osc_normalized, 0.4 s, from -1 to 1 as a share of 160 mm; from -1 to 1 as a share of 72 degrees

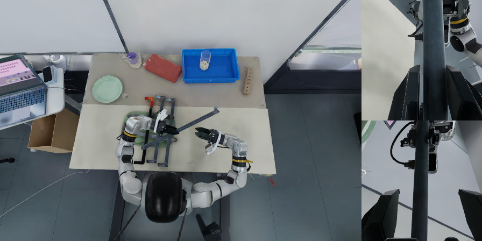R 278 -121 231, 25 97 6, -58 9 81, 55. L 278 -27 215, -18 -97 -17, -66 -1 75, 19. Camera 74 -50 1030, 30 1 -95, 5 -100 0

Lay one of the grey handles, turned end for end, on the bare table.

[0.000, 0.000, 0.000, 0.000, 0.000, 0.000, -0.35, -0.002, 0.001, -0.003, 0.004, -0.002, -0.003, 1.00]
